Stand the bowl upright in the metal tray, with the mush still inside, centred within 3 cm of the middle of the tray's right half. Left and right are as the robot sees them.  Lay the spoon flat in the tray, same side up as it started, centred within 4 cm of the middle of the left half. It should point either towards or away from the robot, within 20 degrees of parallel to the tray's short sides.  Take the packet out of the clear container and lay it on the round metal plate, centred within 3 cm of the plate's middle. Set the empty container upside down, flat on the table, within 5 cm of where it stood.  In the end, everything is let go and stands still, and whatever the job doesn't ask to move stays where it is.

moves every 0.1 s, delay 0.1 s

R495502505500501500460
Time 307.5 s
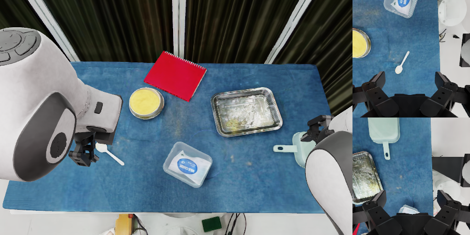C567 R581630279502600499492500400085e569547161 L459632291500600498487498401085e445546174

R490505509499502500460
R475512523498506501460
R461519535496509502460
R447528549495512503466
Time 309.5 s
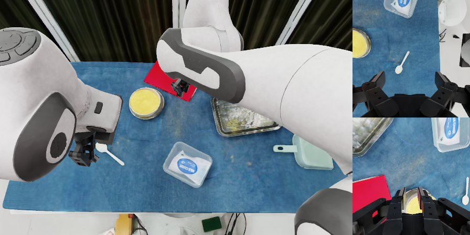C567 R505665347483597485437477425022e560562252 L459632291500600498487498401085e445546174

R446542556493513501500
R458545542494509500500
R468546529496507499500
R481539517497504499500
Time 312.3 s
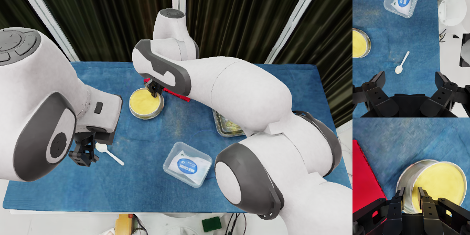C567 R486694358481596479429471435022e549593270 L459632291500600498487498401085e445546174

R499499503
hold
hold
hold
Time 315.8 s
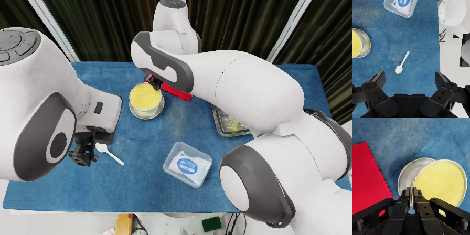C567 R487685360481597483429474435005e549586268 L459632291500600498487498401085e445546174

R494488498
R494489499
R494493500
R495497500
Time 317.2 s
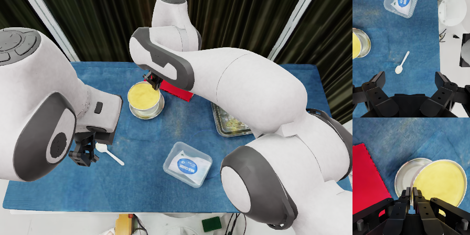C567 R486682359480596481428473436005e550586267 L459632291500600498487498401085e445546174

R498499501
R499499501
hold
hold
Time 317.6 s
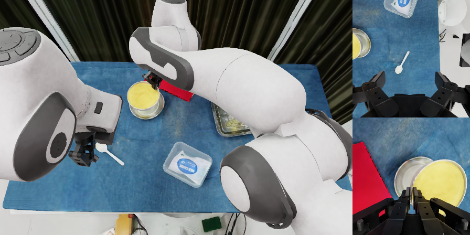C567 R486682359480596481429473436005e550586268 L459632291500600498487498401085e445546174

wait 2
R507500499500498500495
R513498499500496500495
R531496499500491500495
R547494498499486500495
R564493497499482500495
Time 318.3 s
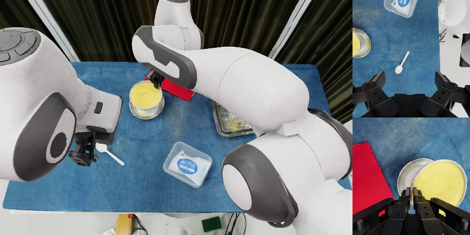C567 R490682361480596480433472431005e552586268 L459632291500600498487498401085e445546174

R575492495500479499495
R580491492500477498495
R582491489500476497495
R581492487500475496495
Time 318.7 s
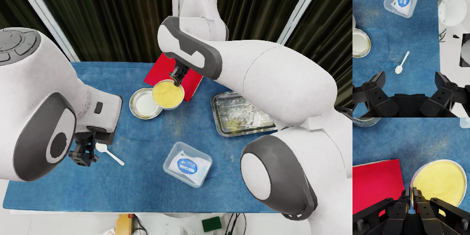C567 R509682363481595477447470421005e559584269 L459632291500600498487498401085e445546174

R580493487501475496495
R580494487501475496495
R580494486500475496495
R581494486500475495495
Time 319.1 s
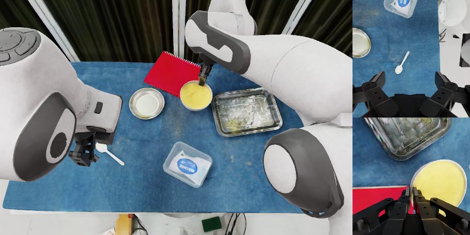C567 R534681363487596474470471409005e568581269 L459632291500600498487498401085e445546174

R582493487500475495495
R582493487500475495495
R583493487500475495495
R581494487500476495495
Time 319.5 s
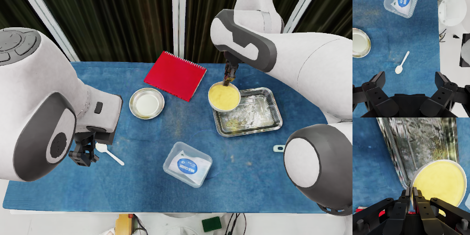C567 R554681363492596473489472405005e574580268 L459632291500600498487498401085e445546174

R580495487500476495495
R573500487499478495495
R567505487499479495495
R549516488499484494495
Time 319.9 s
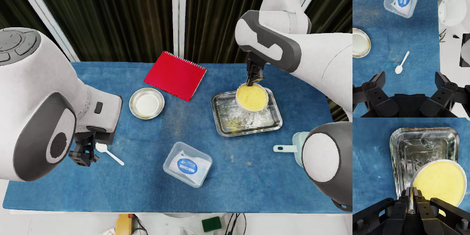C567 R578682362499596473512473405005e581579267 L459632291500600498487498401085e445546174

R533527490500489494495
R517531493500493495495
R509533495501495495495
R508527496501495495495
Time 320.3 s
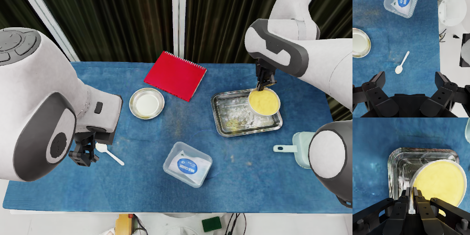C567 R584690361500596472518472406005e584581268 L459632291500600498487498401085e445546174

R509519498501496495495
R509510498501496495495
R510504498500496495495
R510504498500496495495
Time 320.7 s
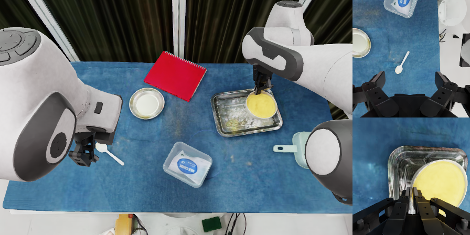C567 R584693361500596472519473406005e584582269 L459632291500600498487498401085e445546174

R510504498500496495495
R510504498500496495495
R510504497500496495495
R509504497500497495495
R507504497501498496495
R505503498
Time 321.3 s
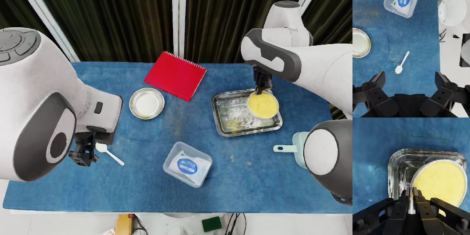C567 R585694361505596472520472406005e583582269 L459632291500600498487498401085e445546174

R504503497
R504503497
R504503497
R504503497
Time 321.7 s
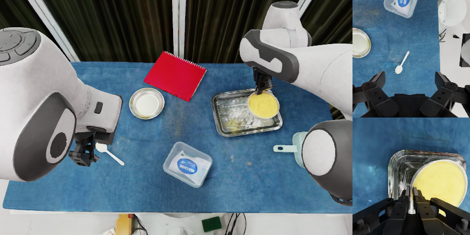C567 R585694361506596473521472406005e583582269 L459632291500600498487498401085e445546174

R504503497
R503503498
R503503498
R502503498
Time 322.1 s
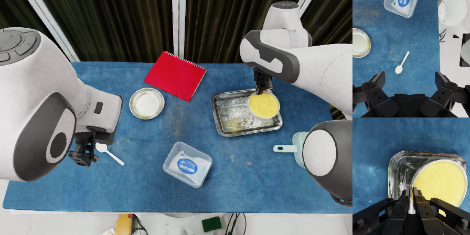C567 R586694361506596473521473406005e583582269 L459632291500600498487498401085e445546174

R502503498
R502503498
R502503498
R502503498
R502503498
R502503498
R502503498499501500517 L498506502500502500460
R502503498499501500517 L495513504500504500460
R501496500499501500517 L488532510499509500460
R498487503500501501508 L481550516499514501460
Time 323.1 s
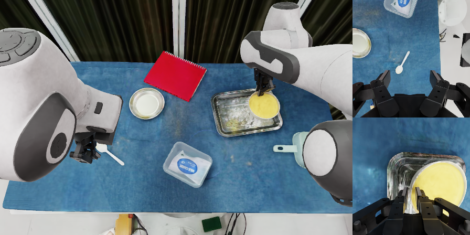C567 R587694360507596472520472406022e583581268 L459633291500600499485499401052e445545176

R494465508 L473569522498519501469
R492445510 L469581525497522502479
R495425501 L468587527496524502494
R497413490 L468588528495524503500
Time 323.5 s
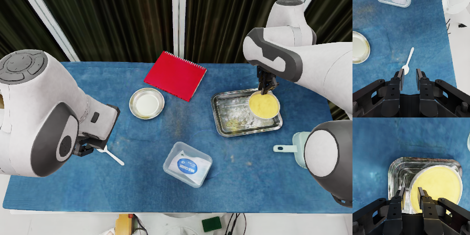C567 R589687362508596474520473406022e583578266 L451652297500600500466500406021e445542188

R500409474 L470585527495523503500
R503410461498500503500 L471582526496522503500
R505413450498501504500 L476571521496518503500
R505416444498501505500 L480561518497514502500
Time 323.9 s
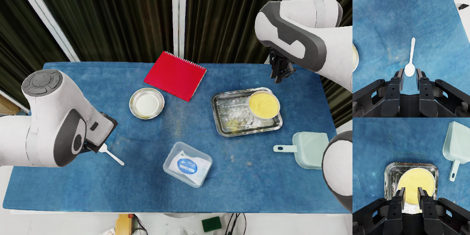C567 R594662357511596474520473406022e582566257 L444674303499600498447497415021e446539211

R503420443498501505500 L487545513497509502500
R501423444498501505500 L492533510498506502500
R498434451499501505500 L496519507499504501500
R495443458499501506500 L497511506
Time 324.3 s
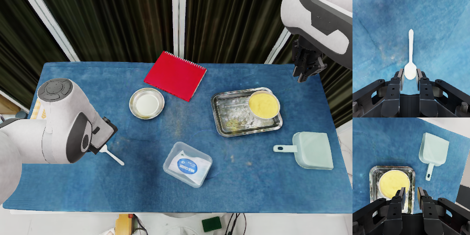C567 R599640343511596474520472406022e582554244 L441685305497600495442495419021e447540225

R492459468499501506500 L498506505
R490471476498501506500 L499504504
R488483485498500505500 L499504504
R486491490498500505500 L499505503
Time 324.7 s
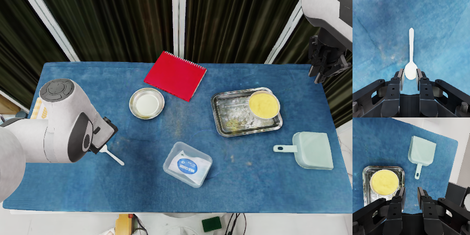C567 R601631337510596474519472406022e581549236 L441686306497600496441495419021e447540227

R485494493499500505500 L499505503
R485494494499501505500 L499505502
R485492495499501505500 L499504502
R485491496499501505500 L500502501
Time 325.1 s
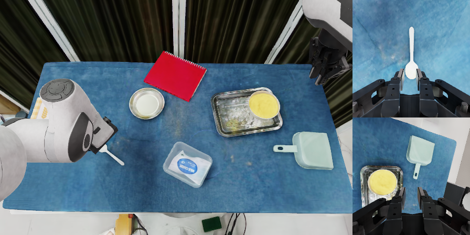C567 R601631336510596473520472406022e581548235 L440687306497600496440495420021e447541228

R488491496499500504500 L500501501
R491492497
R494494499
R497497501
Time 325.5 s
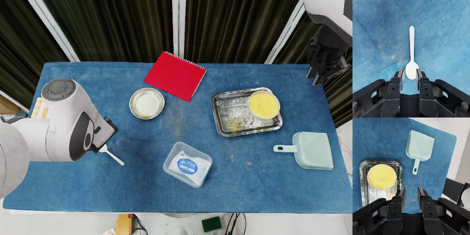C567 R598629334507596473520472406022e580548234 L440687307497600495440494420021e447541229

hold
R502502502
R502502502
R502502502
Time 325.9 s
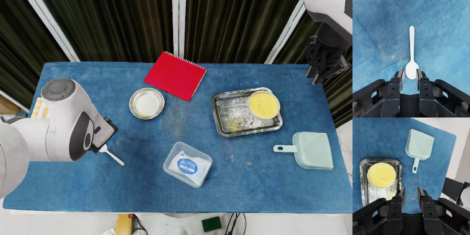C567 R598628334506596473520472406022e580547234 L440687307497600495440494420021e447541229

R500502502
R500502502
R499502502
R500502502
R500502502
R500502502
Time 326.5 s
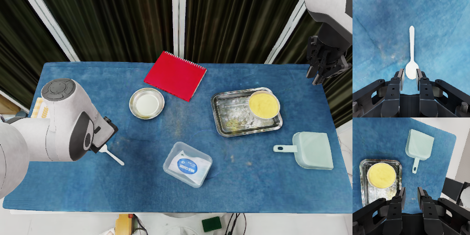C567 R598628334506596473521472406022e580548234 L440687307497600495440494420021e447541229

R500501502
hold
hold
hold
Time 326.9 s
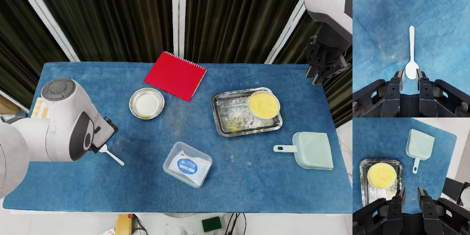C567 R598629335506596472521472406022e581548235 L440687307497600495440494420021e447541229

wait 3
L502507497
L503515495
L505529490
L507543486
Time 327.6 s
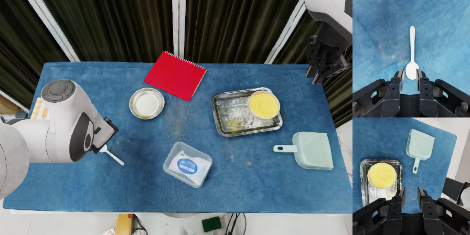C567 R598629335506596472521472406022e581548235 L441688306497600497441496420021e447541231

L508547487
L508546489
L508538493
L508531496
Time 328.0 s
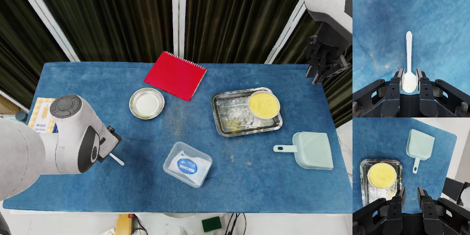C567 R598629335506596472521472406022e581548235 L442699302497600497441496419021e449543237

L506521498
L505514500
L504509501
L504507502
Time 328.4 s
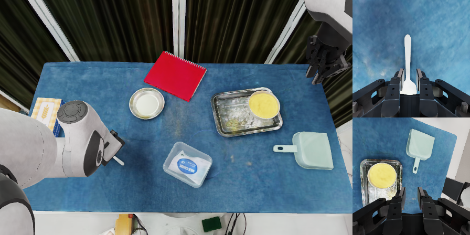C567 R598629335506596472521472406022e581548235 L443702301497600496441495419021e449545242

L504507502
L503507502
L502507502
L500505502
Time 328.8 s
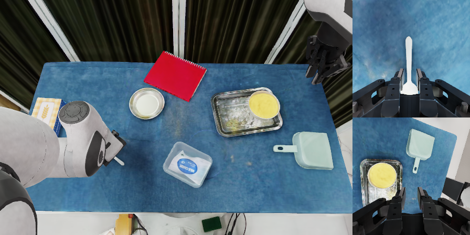C567 R598629335506596472521472406022e581548235 L444703301497600496440495420021e450546243

L499503502
L498501502
L499499501
L499498500
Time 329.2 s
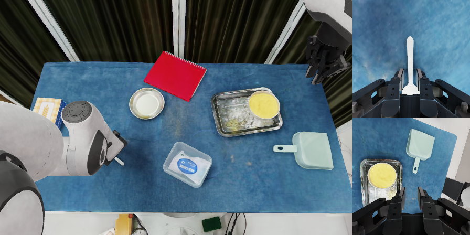C567 R598629335506596472521472406022e581548235 L444704302497600495440494420021e450547244

L499498499
L499498499
L499498499
L500498499
L500498499
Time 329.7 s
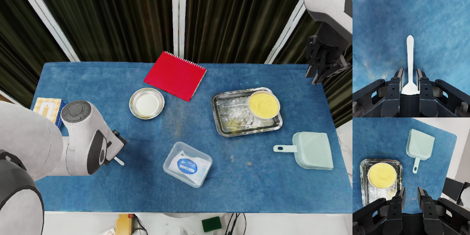C567 R598629335506596472521472406022e581548235 L444704302497600495440494420021e450547245

L501498499
L501498499
L501498499500499500478
L500498499500499500478
L500498499500499500479
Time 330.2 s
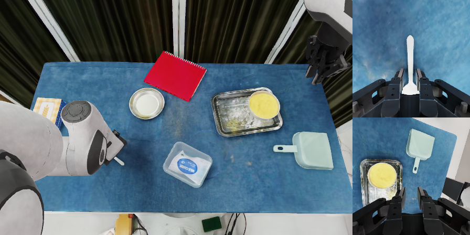C567 R598629335506596472521472406022e581548235 L444704302497600495440494420007e450547244

L500498499500499500493
L500498499500499500492
L500498499500499500492
L500498499
L500498499
L500498499
L500498499
L500499498
L500499498
L500493498
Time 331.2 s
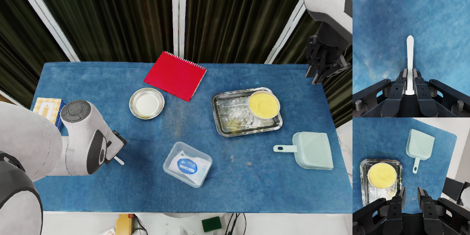C567 R598629335506596472520472406022e581548235 L444704302497600496441495420008e450546244

L500486498
L500471498
L500458499
L499450499
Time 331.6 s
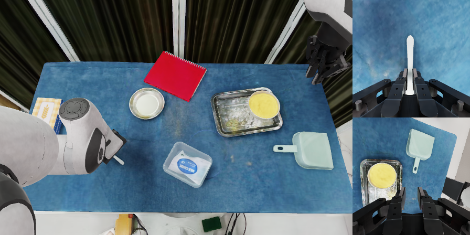C567 R598629335506596472520472406022e581548235 L444699302498600495442494419008e449544238

L499448498
L499458497
L498470496
L497485496501502502492
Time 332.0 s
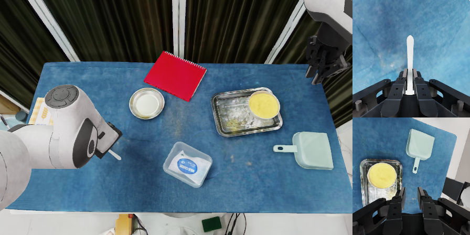C567 R598629335506596472520472406022e581548235 L444686302499600495442496419008e447540226

L497496497500502502492
L496502498499502503492
L496503499499502503492
L496503500499502503492
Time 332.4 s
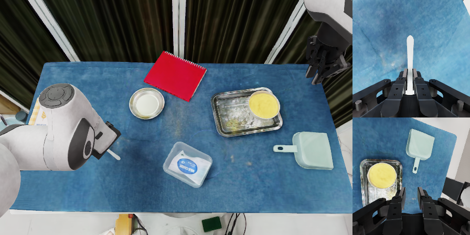C567 R598629335506596472520472406022e581548235 L445683301499600496442496419008e447539221

L496502501499502503492
L497502501
L499502501
L500502502
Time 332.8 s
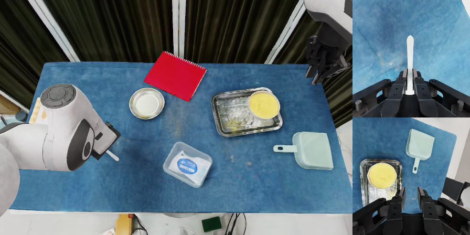C567 R598629334506596472520472406022e581548235 L444683301497600496441495419008e446539221

L501502502
L500502502
L500502502
L499502502
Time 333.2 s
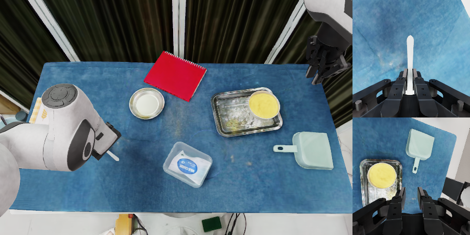C567 R598629334506596472520472406022e580548235 L444683301497600496441494420008e446539221

L499502502
L499502502
L499502502
L500502502
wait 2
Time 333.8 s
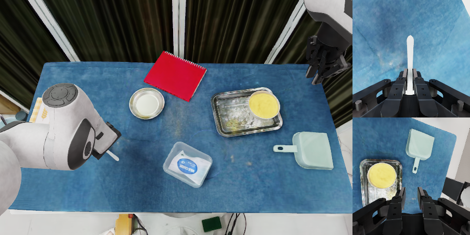C567 R598629334506596472520472406022e580548235 L444684301496600495441494420008e447539222

hold
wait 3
L507498502501501499492
L513497504501502499492
L530495510501506499492
